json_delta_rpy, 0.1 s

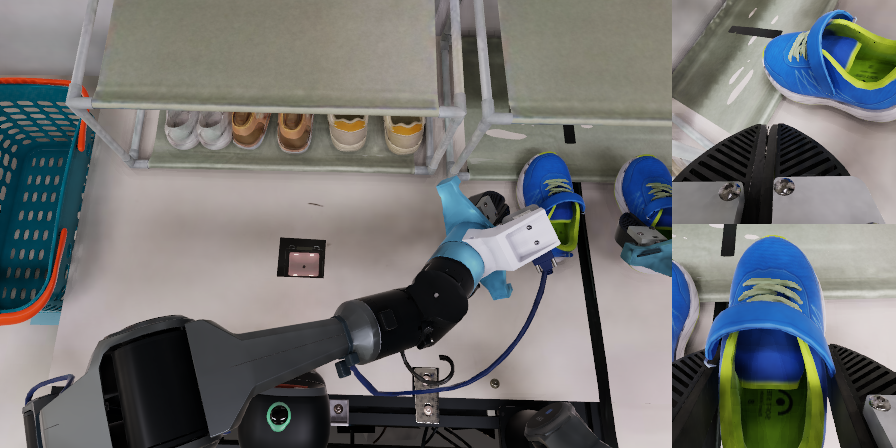R 285 -457 228, 68 -1 -74, 0 -100 2, 62. L 300 -236 237, 64 -52 -56, -76 -49 -41, 0. Camera 88 -18 846, 29 0 -96, 3 -100 0

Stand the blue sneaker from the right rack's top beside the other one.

{"right": {"position": {"x": 4.5, "y": 0.0, "z": -7.3}, "rotation": {"roll": 0.2, "pitch": 0.1, "yaw": 0.0}, "grip": 0.22}, "left": {"position": {"x": 0.1, "y": -3.7, "z": -0.6}, "rotation": {"roll": -0.2, "pitch": -0.4, "yaw": -0.2}}}
